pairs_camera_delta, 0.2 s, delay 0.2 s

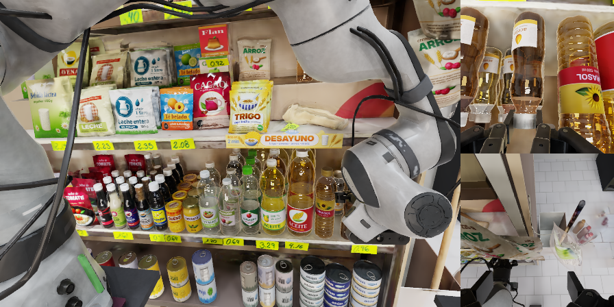R 444 -270 411, 16 63 76, 98 1 -22, 88. L 348 117 723, 15 7 99, -99 3 15, 29. Camera 556, -8 -92 -37

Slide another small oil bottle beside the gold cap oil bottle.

L: position x=-2 y=+1 z=-1 rotation rx=-0.3 ry=+0.1 rz=+0.1 grip=-29
